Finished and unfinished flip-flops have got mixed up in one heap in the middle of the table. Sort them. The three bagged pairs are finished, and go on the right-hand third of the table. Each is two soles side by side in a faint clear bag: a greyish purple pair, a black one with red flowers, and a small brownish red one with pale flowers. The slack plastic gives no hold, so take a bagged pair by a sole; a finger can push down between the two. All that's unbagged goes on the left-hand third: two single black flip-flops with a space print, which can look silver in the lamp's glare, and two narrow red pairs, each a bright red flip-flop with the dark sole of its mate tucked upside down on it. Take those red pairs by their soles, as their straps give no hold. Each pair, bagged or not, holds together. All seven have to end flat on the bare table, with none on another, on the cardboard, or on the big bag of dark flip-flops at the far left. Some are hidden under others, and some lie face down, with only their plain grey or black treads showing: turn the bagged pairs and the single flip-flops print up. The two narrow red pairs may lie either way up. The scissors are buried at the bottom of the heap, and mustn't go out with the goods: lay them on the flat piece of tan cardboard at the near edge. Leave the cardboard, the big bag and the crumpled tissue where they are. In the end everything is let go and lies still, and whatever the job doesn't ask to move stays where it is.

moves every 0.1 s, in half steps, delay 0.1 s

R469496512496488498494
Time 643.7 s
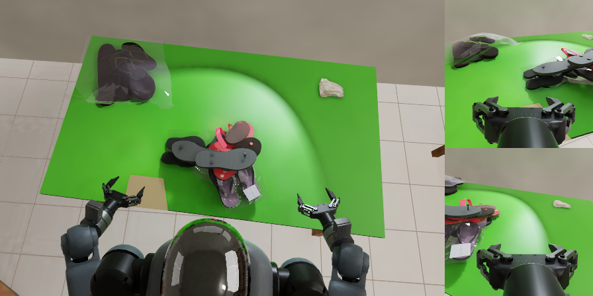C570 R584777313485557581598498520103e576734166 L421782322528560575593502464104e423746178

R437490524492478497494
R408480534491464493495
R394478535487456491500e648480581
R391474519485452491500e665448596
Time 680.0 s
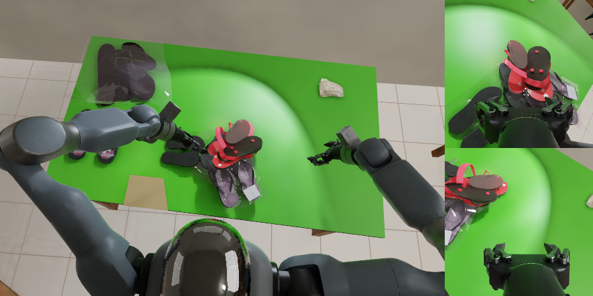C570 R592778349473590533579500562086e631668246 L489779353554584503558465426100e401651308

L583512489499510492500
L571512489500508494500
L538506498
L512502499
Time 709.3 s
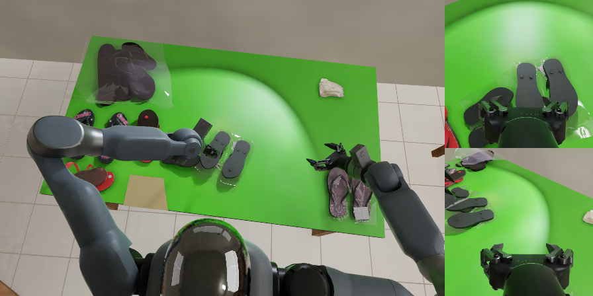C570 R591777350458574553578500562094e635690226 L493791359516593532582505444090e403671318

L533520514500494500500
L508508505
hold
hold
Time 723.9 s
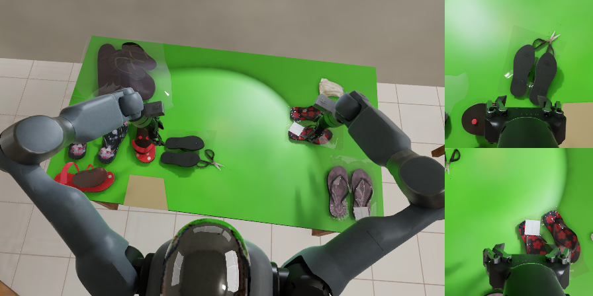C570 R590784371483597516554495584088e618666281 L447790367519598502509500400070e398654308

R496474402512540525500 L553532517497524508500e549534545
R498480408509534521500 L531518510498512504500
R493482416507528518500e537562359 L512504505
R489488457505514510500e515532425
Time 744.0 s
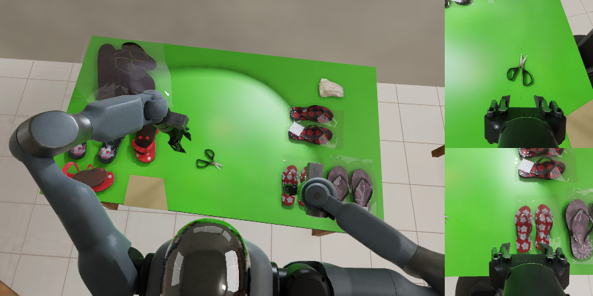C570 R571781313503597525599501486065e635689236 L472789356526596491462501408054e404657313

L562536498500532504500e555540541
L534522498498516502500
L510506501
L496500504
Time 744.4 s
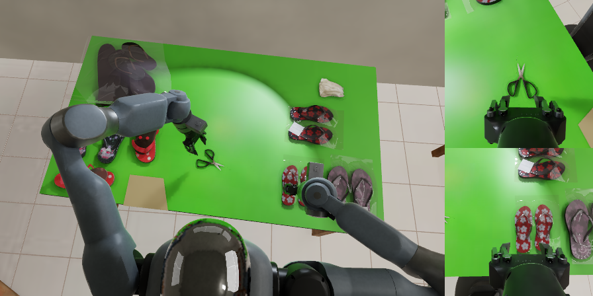C570 R571781313503597525599501486065e635689236 L482795356522597486446500416054e415663321

hold
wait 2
L506524496
L513548489
L517562485
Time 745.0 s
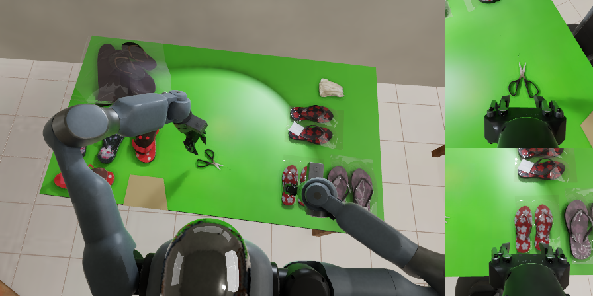C570 R571781313503597525599501486065e635689236 L483798356522597486446500416054e415665322

L515562487
L511556491e503546514
L509550491e499544510
L510534495
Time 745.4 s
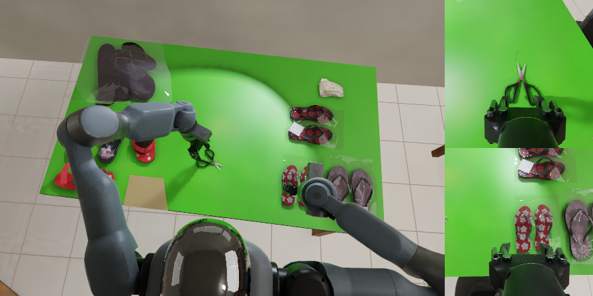C570 R571781313503597525599501486065e635689236 L486811353521597486446500416054e418673325

L508524497
L506510502
L504502500
L502498502
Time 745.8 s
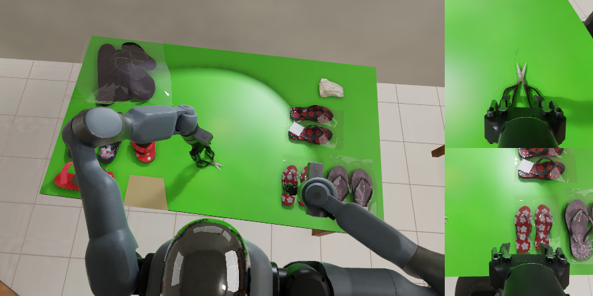C570 R571781313503597525599501486065e635689236 L486814352521597486446499416054e419677326

hold
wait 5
L502500500502500500460
L502500500502500500460
L500500498500500500460
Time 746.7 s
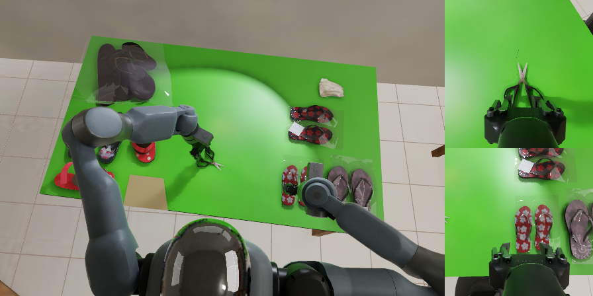C570 R571781313503597525599501486065e635689236 L487814353521597487446500416034e419676326

L498500500500500500476
L498500500500500500488
L498500500498500500488
L498500500498500500488
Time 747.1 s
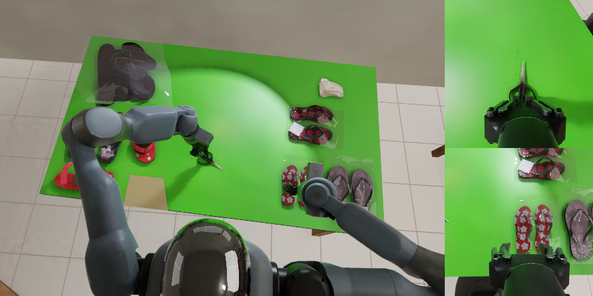C570 R571781313503597525599501486065e635689236 L487814353521597486446500416013e419676326

hold
hold
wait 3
L496468496
L490436495
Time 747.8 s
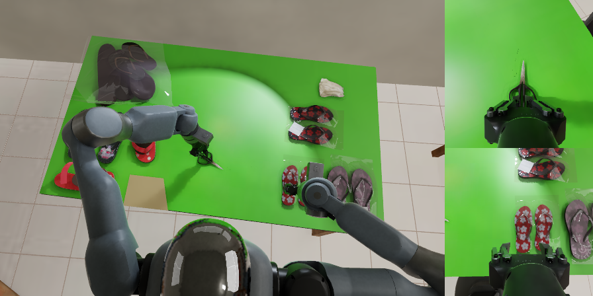C570 R571781313503597525599501486065e635689236 L486812352521597485446499416013e416674324

L467412486502496498490
L446406471502492498490e410444446
L415428451500486500490e387462429
L404450440500482500490
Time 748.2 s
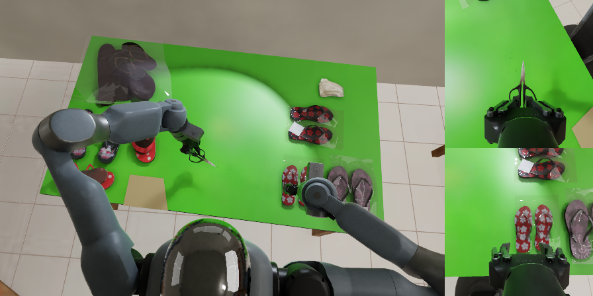C570 R571781313503597525599501486065e635689236 L477796349523597488450501413013e404665316

L391472431498480500490
L391482433500480500490
L389492431500478500490e382526383
L391494431498478498490e385546367
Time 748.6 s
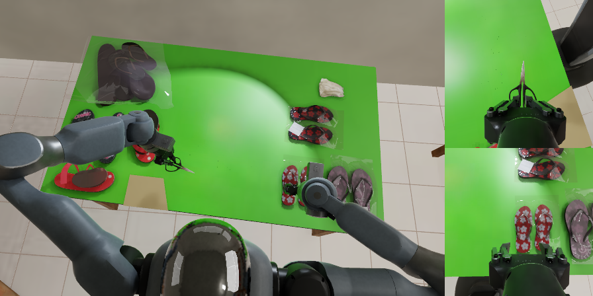C570 R571781313503597525599501486065e635689236 L451790336523597493466501406013e379664293

L393500433498478498490
L394504439500478500490
L402524440500480498490
L410542448500482498490e449656335
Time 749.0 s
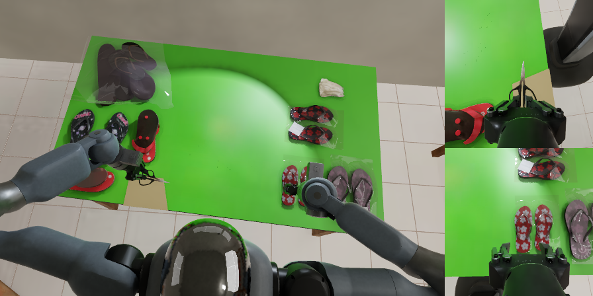C570 R571781313503597525599501486065e635689236 L429792324524597495479500402013e362675268

L442562464500484498490e475620393
L467574478500484496490
L481568489500494500490
L490560493
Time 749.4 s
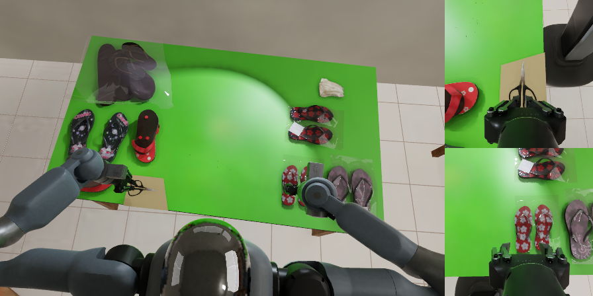C570 R571781313503597525599501486065e635689236 L418806318526597498490501401013e356690252

L498540496e507458550
L496528494e507466540
L494510502
hold
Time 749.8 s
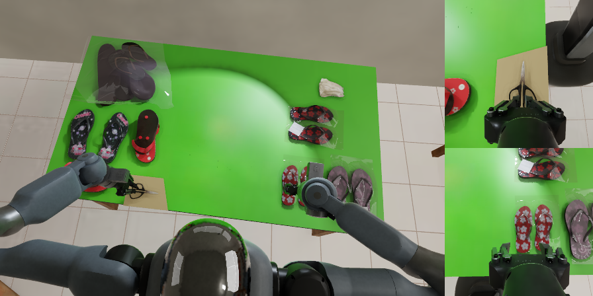C570 R571781313503597525599501486065e635689236 L418812317526597498489501401013e357686258

hold
hold
L500500498500500500514
L500500498500500500511
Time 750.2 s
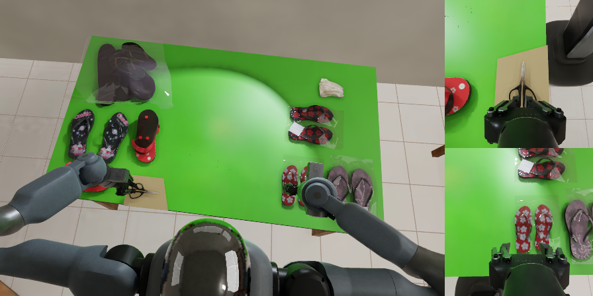C570 R571781313503597525599501486065e635689236 L418812317525597498489501401014e358685259

L500500500500500500509
hold
hold
hold
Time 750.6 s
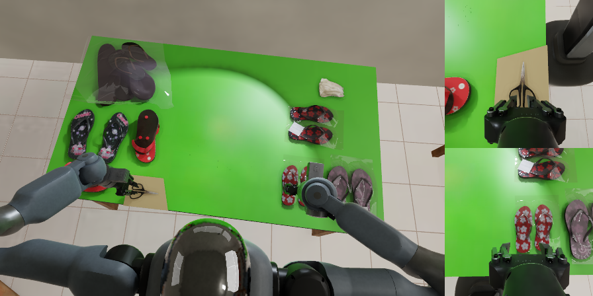C570 R571781313503597525599501486065e635689236 L418812317525597498489501401023e357688255

hold
L498470500
L496440500
L500414506
L501402510
L503410514504498496500e503536460
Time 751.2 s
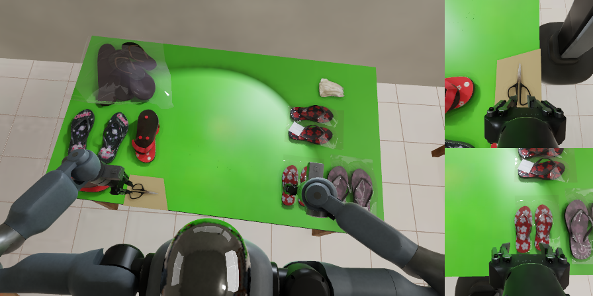C570 R571781313503597525599501486065e635689236 L416797316525597496489499401023e356698243

L499422510e501504480
L498460500
L502490500
hold
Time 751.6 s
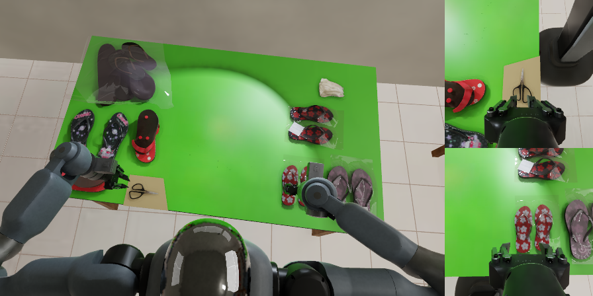C570 R571781313503597525599501486065e635689236 L415787318526597498490501401023e357702239

hold
hold
hold
hold
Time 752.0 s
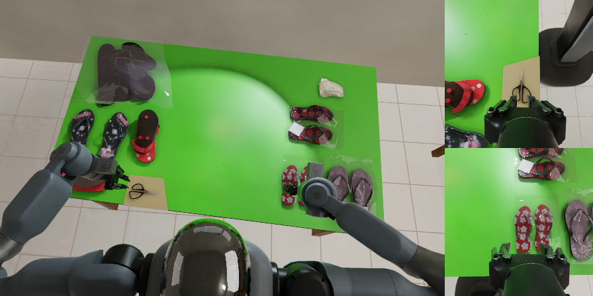C570 R571781313503597525599501486065e635689236 L416787318526596498490500401023e357702239

hold
hold
hold
hold
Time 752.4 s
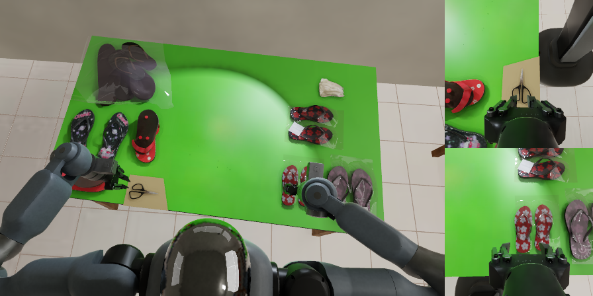C570 R571781313503597525599501486065e635689236 L416787317526596498490500401023e357702239

hold
hold
hold
hold
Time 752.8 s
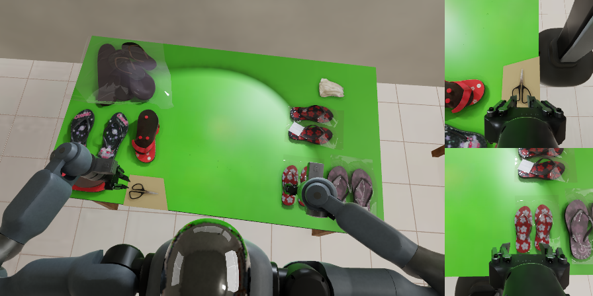C570 R571781313503597525599501486065e635689236 L416787317526596498490500401023e357702239

done
